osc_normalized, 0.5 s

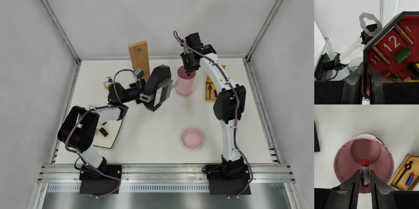R 501 -137 172, 51 18 -84, 32 -95 -1, 14. L 277 10 284, 15 -97 17, -13 15 98, 5. Camera -160 2 970, 49 3 -87, 0 -100 -3

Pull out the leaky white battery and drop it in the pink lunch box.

[0.002, -0.002, 0.001, -0.004, 0.001, -0.006, 0.37, 0.000, 0.000, 0.000, 0.000, 0.000, 0.000, 1.00]
